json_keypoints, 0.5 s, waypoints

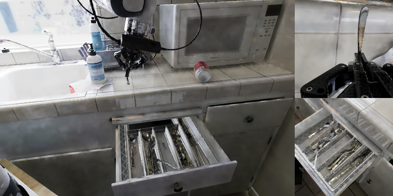R 523 -22 65, -6 30 -95, -64 72 27, 5. Camera 13 -414 311, 75 44 -50, 48 -87 -4
{"arm": {"points": [530.6, -58.5, 178.9, 530.9, -31.3, 61.4, 514.7, -13.0, 68.3]}}

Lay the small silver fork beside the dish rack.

{"arm": {"points": [561.9, -11.0, 158.0, 561.2, 18.8, 41.4, 548.1, 33.5, 47.0]}}
